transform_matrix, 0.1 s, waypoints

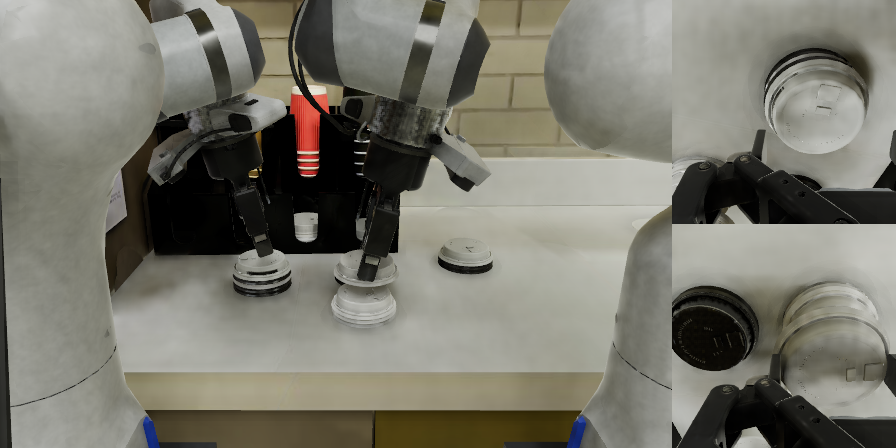R 323 -16 67, 2 24 -97, -100 7 0, 75. L 409 132 62, 7 -23 -97, 97 26 1, 87. Camera -322 14 352, 94 1 -34, 1 -100 -1
right matrix: -0.067 -0.998 0.017 0.323 -0.968 0.069 0.241 -0.016 -0.242 -0.001 -0.970 0.067; gripper: 0.075
left matrix: -0.247 0.966 0.074 0.409 0.939 0.257 -0.228 0.132 -0.239 0.013 -0.971 0.062; gripper: 0.087

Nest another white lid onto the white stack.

right matrix: -0.087 -0.996 0.027 0.317 -0.967 0.091 0.240 -0.012 -0.241 -0.005 -0.970 0.057; gripper: 0.036
left matrix: -0.242 0.968 0.060 0.401 0.940 0.249 -0.232 0.134 -0.240 0.000 -0.971 0.050; gripper: 0.088
